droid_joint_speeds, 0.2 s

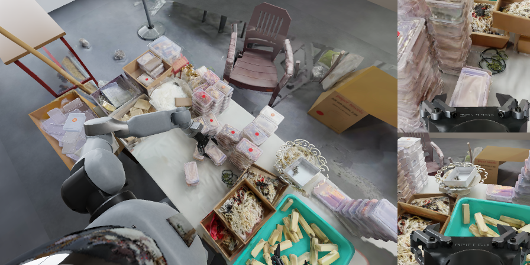R joints -120 73 70 134 20 -33 -37, 302 -340 249, 79 22 -58, 25 -97 -2, 102. L joints 59 -38 0 -89 -14 14 53, 425 171 76, 20 -67 -72, -96 -29 0, 91. Camera 131 -9 1067, 29 30 -91, 72 -69 0

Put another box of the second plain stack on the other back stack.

[0.00, 0.00, 0.00, 0.00, 0.00, 0.00, 0.00, 0.00, -0.02, -0.06, 0.04, 0.07, 0.04, -0.03, -0.03, 0.11]
